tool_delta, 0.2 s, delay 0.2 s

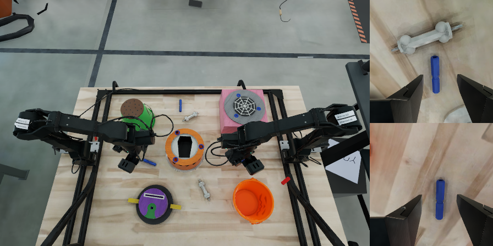R 234 861 242, 5 99 -11, -42 12 90, 39. L -208 861 256, 12 99 -6, 42 0 91, 39. Camera 919, -2 90 44, 100 2 0

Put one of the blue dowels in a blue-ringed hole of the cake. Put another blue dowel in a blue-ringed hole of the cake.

R500502517500500501486 L501497518500500497491
